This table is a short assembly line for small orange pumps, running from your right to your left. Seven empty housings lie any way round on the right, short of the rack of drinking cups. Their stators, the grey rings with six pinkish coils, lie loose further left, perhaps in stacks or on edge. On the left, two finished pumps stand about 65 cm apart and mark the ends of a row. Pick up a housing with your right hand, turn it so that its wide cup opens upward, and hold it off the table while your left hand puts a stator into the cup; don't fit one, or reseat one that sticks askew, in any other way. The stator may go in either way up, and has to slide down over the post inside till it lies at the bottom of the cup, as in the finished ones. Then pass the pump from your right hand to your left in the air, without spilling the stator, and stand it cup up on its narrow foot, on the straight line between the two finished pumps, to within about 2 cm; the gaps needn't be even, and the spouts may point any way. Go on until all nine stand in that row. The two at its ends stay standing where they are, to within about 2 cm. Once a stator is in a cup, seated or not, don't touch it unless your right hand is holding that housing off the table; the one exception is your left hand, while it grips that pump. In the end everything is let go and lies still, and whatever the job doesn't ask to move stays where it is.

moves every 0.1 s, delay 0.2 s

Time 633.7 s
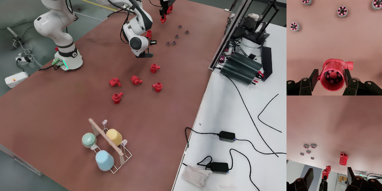C553 R522680506526557578404524515072e419561462 L560681618517598510450517415052e501546695

R473497462482495500500 L513501542503502493490
R477495470486496500500 L511501533502502494490
R477494469486497500500 L511501535501502496490
R476495467485496500500 L512501536501503498490
R474497462483495500500 L514502541501503499490
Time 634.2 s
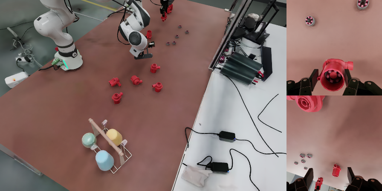C553 R517681494522569569404527505072e414557464 L563683632520597515452523415052e499545700

R478495469486497500500 L512500533500504499490
R478495468486497499500 L513500534499505500490
R476495467485496499500 L513500536498506501490
R474496462483496499500 L513501542498506503490
R477495470486497499500 L511499533497506502490
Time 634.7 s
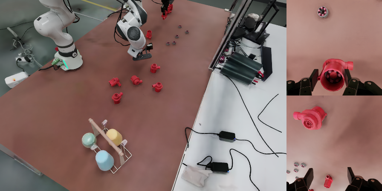C553 R512682482519580557404528494072e410555465 L565686646518597516454523414052e497544704

R477494469486497498500 L510500534497505502490
R476494467485496498500 L509500534496505503490
R474495462483495498500 L510501539495505503490
R477494470487497498500 L509500530495505503490
R477494469486497498500 L509500532495504502490
